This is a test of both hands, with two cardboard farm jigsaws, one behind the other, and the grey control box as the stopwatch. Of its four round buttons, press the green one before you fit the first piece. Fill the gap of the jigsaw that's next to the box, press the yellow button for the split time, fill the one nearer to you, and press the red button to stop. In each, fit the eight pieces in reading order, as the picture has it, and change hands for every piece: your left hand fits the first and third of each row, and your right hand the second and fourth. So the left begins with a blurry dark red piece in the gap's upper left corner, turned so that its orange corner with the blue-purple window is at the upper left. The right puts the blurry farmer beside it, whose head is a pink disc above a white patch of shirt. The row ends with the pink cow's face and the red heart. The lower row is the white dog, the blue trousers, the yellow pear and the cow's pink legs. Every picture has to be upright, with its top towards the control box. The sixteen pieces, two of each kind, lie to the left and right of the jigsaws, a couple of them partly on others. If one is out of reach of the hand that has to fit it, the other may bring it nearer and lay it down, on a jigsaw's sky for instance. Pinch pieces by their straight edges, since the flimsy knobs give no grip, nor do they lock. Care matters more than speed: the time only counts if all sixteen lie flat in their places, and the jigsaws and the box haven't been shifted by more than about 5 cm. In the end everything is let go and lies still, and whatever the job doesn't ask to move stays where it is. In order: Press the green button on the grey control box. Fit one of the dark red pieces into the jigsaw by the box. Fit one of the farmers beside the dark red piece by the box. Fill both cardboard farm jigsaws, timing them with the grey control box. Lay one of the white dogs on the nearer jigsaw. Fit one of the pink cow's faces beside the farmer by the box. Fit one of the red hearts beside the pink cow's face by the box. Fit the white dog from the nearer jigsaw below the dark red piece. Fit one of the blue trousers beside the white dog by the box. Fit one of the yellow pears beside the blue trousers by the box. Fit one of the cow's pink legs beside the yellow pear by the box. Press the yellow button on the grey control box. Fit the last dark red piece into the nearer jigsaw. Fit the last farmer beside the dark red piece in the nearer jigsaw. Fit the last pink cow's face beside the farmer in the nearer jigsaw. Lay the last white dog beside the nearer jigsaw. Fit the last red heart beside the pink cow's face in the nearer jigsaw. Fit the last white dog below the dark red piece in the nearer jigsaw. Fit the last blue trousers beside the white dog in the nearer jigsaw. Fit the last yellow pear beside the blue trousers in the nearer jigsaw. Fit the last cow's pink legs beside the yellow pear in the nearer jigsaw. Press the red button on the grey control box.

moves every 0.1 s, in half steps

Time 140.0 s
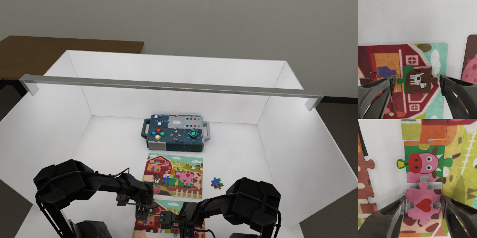C547 R514735299502600500509500600043 L467732320502600503490503401062

R488496505 L498502496
R486496505
R486496505
R490496503
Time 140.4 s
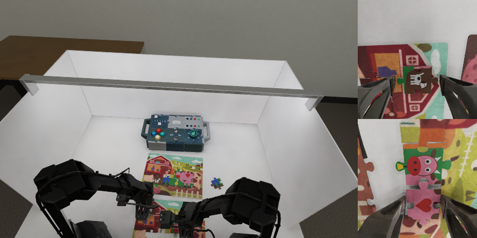C547 R513735300502600500509500600043 L467732320502600503490503401062

R494498500
R496498500
hold
hold
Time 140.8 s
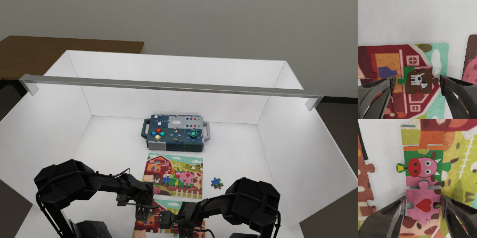C547 R512735300501600500508500600043 L467732320501600503490503401062

R496498500
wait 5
R500500502 L498508498
R502502502 L496518496
R504504502500498500490 L498520498
R504504502 L496518496
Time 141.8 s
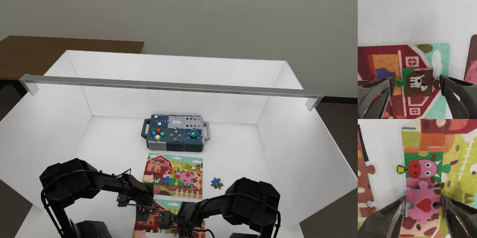C547 R512735300500600501507499600043 L467734320502600503490503401062

R504502502 L496514496
R506502500 L496510496
R508504500 L494508496
R506504500 L494504496
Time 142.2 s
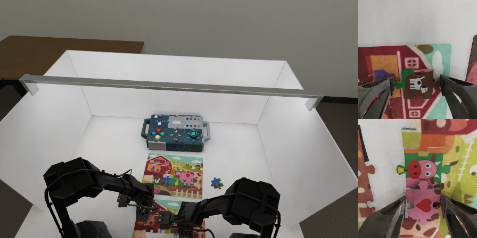C547 R512735300500600501507499600043 L467736320502600503490503401062

R506502500 L494504494
R504502500 L494504496
R504502500 L494504494
R504502500 L494504494
L494504494
L494504496
L494504494
L494504494
L494504496
L494504496
R502500500 L494504496
R502500500 L494504494
R500500498 L494504496
L494504494
L494504494
L494504496
L494504494
L494504496
L494504494
L494504496
L494504496
R498500500 L494504496
L494504494
L494504496
L494504496
R496500502 L494504494
L494504496
L494504496
L494504496
L494504494
L494504494
L494504496
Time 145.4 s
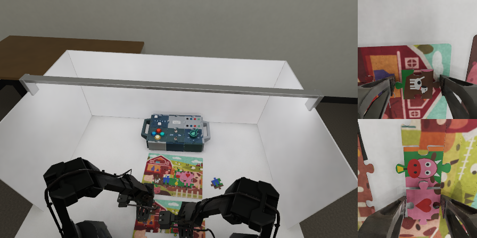C547 R512735300501600500507499600043 L467736320502600503490503401062

R500500498500502500514 L494502494
R500500498500502500507 L494502494496500500500
L496500496498500500472
L494502496498500500472
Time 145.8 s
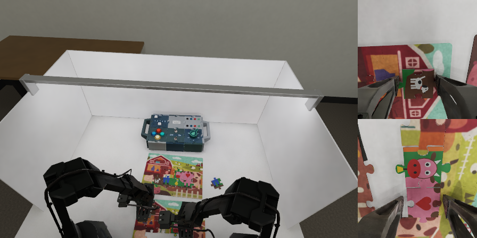C547 R512735300501600500508499600050 L468736320502600503490503401047

L494502496498500502483
L494502496498500502491
L494500498498500500491
L494500498498500500491
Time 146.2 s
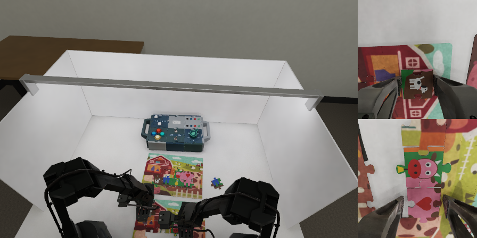C547 R512735300501600500508499600050 L468736319502600502489503401043

R500488500 L496502498
R500474502 L496502498
R509462516500496500511 L496492500
R520456529500494502511 L496484498
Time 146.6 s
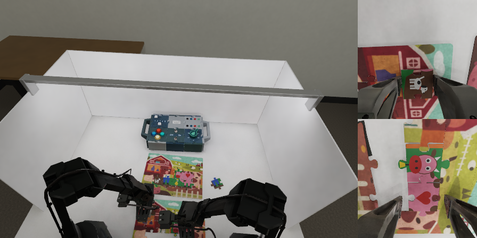C547 R513731300502600500505500600057 L467735319502600502489502401043

R542460560500490502506 L499474480
R563466584500490502500 L502468462
R582476605500488500500 L509470417502498500490
R593482615500486500500 L513476383
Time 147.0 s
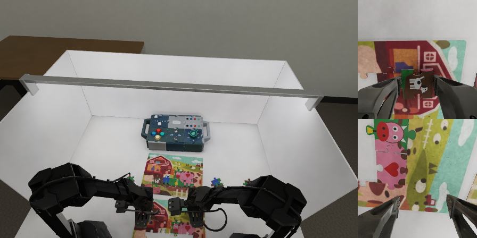C547 R524727315501600500494500600060 L468731310502600502493502400043

R595490623500484502500 L513490377
R595494625500484502500 L509500387502504500490
R595502621500484500500 L506508424
R593504617500484500500 L503510450502500500490
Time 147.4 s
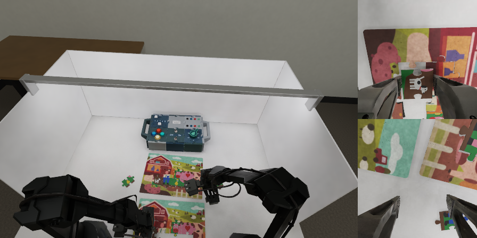C547 R539726336501600500481500598060 L471731292502600502492503400043

R580508598500484500500 L501512478
R569512580498484500500 L495518490
R545514555498486500500 L494518498
R530516536500488500500 L492518498
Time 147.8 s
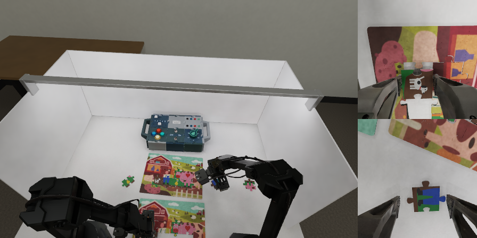C547 R549728348501600500471500596060 L471733290502600503493503400043

R515514519500492500500 L494514498
R511516509 L496512500
R508514506 L496508498
R508512504 L496504500
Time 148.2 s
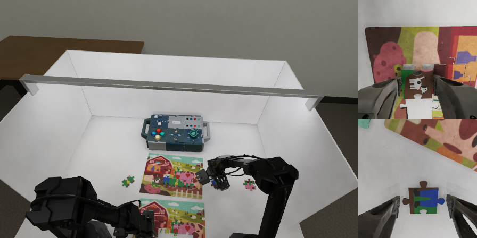C547 R550731350501600499467501594060 L471734290502600503493503400043

R508510504 L496502500
R508508504 L496502498
R508504502 L496502498
R508500502 L496502500
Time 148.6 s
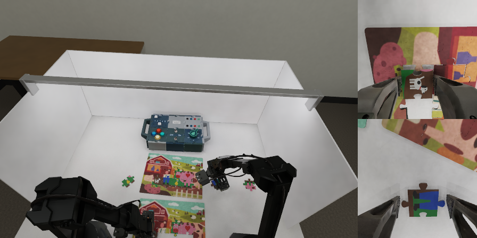C547 R550732350501600500467501594060 L471735290502600503493503400043

R508500504
R508498502
R508498502
R506500502
hold
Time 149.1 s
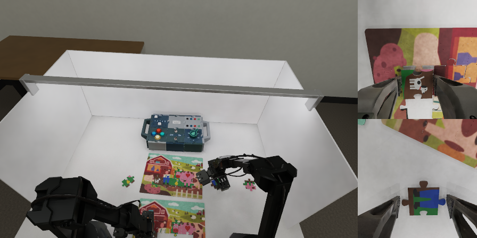C547 R551732350501600499468501595060 L470735290502600503493503400043

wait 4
R500508500 L498504502
R500518496 L496504504500502500490
R502522496 L494504504
R502520496 L496502504
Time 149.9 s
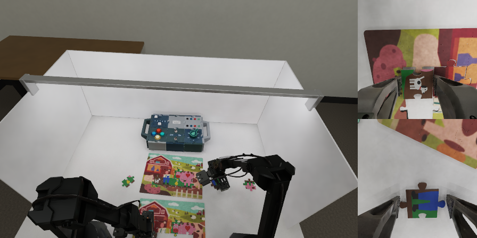C547 R551734351501600500468500595060 L470735290502600503492503400043

R502516492 L496502502
R500512494 L496502502
R500508494
R502506494
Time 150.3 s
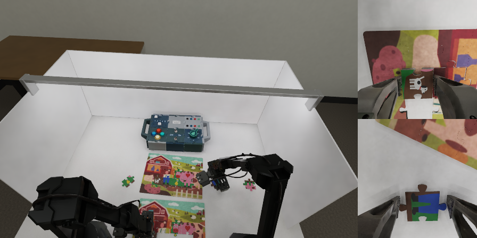C547 R551736351501600500468500595060 L470735290502600503492503400043

R502504494
R500504494
R500504494
R500504494
R502506492
R502504492
R502504492 L502500502
R502504494 L502500500500502500490
R502504492
R502504492
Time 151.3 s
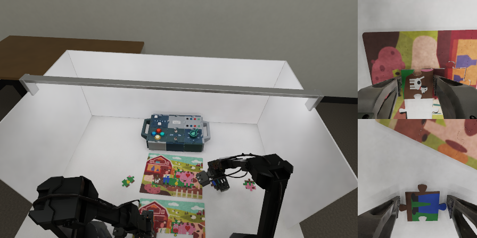C547 R551736351501600500468500595060 L470736291502600503491503400043

R502504494
R500504494
R502504494
R502504494
R502504492
R502504492
R502504494
R502504494
R502504492
R502504492
R502504494 L504498500
R502504492
R502504492
R500504494
R500504494 L504498500
R502504492 L504498500
R502504494
R500504494
R502504492
R502504492 L504498500
R502504492
R502504494
R502504494
R502504492 L502498500
R502504494
R502504492
R500504494
R502506492
R502504492
R502504492
R502506494
R502504494
R502504492
R500504494
R502504494
R502504494
R502504492
R502504494
R502506492
R502504494
R502504492
R502504492 L500500500500498500490
R500504494
R502504494
R500504494
R502504492
R502504492
